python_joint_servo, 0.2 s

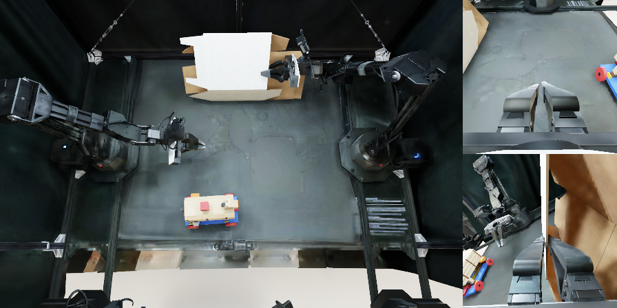R joints -56 11 42 -62 -70 59, 239 -82 183, 0 100 -1, 89 0 -45, 3. L joints 1 -18 69 0 -24 0, 5 129 103, 1 -88 -47, -100 0 -1, 0. Camera -315 26 1022, 30 0 -95, 0 -100 0
right.servo_j([-0.985, 0.192, 0.725, -1.075, -1.225, 1.030])
right.gripper.move(0.003)
left.servo_j([0.013, -0.306, 1.213, -0.003, -0.425, 0.004])
left.gripper.move(0.000)

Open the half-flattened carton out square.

right.servo_j([-1.003, 0.197, 0.715, -1.090, -1.248, 0.817])
right.gripper.move(0.000)
left.servo_j([0.012, -0.287, 1.215, -0.009, -0.444, 0.006])
